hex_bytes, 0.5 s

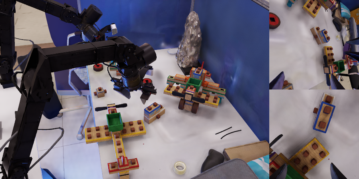R 8 595 683, 16 97 20, 88 -4 -48, 61. L -103 558 938, 68 53 -50, 3 -71 -71, 66. Camera 740, 0 63 78, 100 0 0

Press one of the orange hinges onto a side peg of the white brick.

8CF8B4A9875991AB3A62B95A6497AEB0F724A3E48F
